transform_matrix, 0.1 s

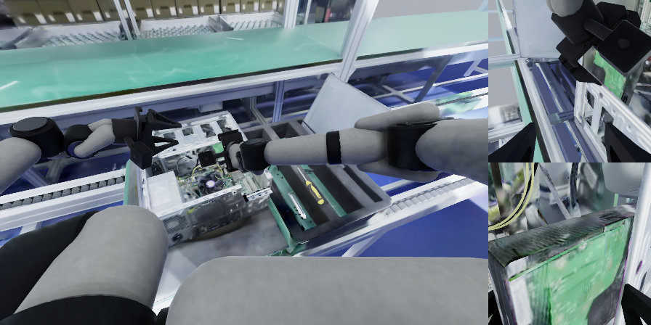R 561 115 229, 67 30 -67, 62 27 74, 77. L 467 238 377, 44 -81 -39, -18 34 -92, 48. Base. Camera 63 62 693, 69 0 -72, 0 -100 0
right matrix: -0.407 0.616 0.675 0.561 0.913 0.272 0.303 0.115 0.003 0.740 -0.673 0.229; gripper: 0.077
left matrix: -0.881 -0.184 0.436 0.467 -0.473 0.339 -0.813 0.238 0.001 -0.923 -0.386 0.377; gripper: 0.048
base: 0.000 0.000 0.000

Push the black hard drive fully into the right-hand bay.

right matrix: -0.405 0.613 0.678 0.559 0.914 0.271 0.301 0.116 0.001 0.742 -0.670 0.230
left matrix: -0.882 -0.183 0.435 0.467 -0.472 0.339 -0.814 0.238 0.002 -0.923 -0.386 0.377; gripper: 0.049
base: 0.000 0.000 0.001
